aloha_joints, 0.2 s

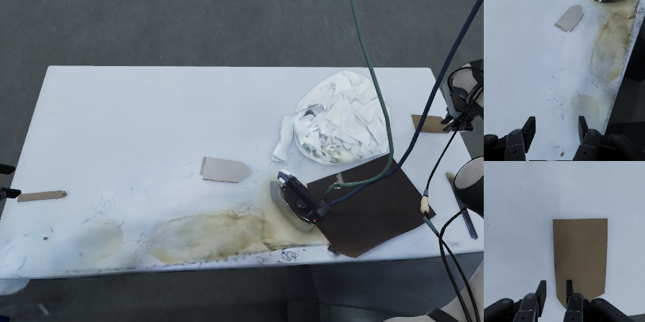R joints -39 69 9 -46 -9 118 -116, 667 -770 50, 5 -3 -100, 99 -11 6, 27. L joints -22 -41 51 -147 4 120 84, 378 424 302, 19 -43 -88, -91 -42 1, 55. Camera 116 24 877, 46 -8 -89, -6 -100 7
[-0.393, -0.714, 0.898, -2.567, 0.062, 2.100, 1.467, 0.61, -0.687, 1.200, 0.159, -0.810, -0.162, 2.062, -2.027, 0.31]

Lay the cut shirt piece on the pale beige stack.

[-0.393, -0.714, 0.898, -2.567, 0.062, 2.100, 1.467, 0.61, -0.677, 1.222, 0.155, -0.800, -0.168, 2.079, -2.023, 0.31]
